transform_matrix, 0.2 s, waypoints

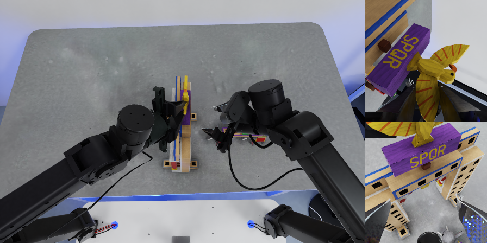R 261 -88 282, 36 67 -66, 86 -51 -5, 70. L 272 -10 331, 67 -63 -40, 50 -1 86, 25. Camera 5 -8 847, 41 0 -91, -1 -100 0
right matrix: 0.363 0.861 0.356 0.261 0.548 -0.506 0.666 -0.088 0.754 -0.046 -0.655 0.282; gripper: 0.070
left matrix: 0.545 0.503 0.671 0.272 0.780 -0.010 -0.626 -0.010 -0.308 0.864 -0.398 0.331; gripper: 0.025

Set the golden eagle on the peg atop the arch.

right matrix: 0.362 0.862 0.355 0.261 0.549 -0.505 0.666 -0.088 0.753 -0.046 -0.656 0.282
left matrix: 0.544 0.502 0.673 0.272 0.781 -0.008 -0.625 -0.010 -0.308 0.865 -0.396 0.329; gripper: 0.000
